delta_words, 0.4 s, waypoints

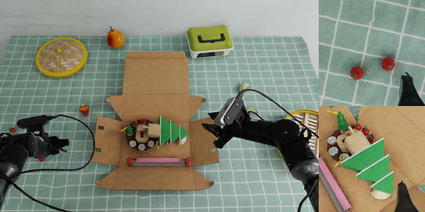R 149 655 301, -64 62 45, 58 1 81, 35. L -348 766 260, -6 95 31, 98 0 21, 24. Camera 851, 0 88 47, 100 0 0

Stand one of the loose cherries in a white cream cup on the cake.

R right 0 tipaway 0 close 1 L left 13 down 5 near 7 tipnear 5 ccw 2 tipright 1 close 1
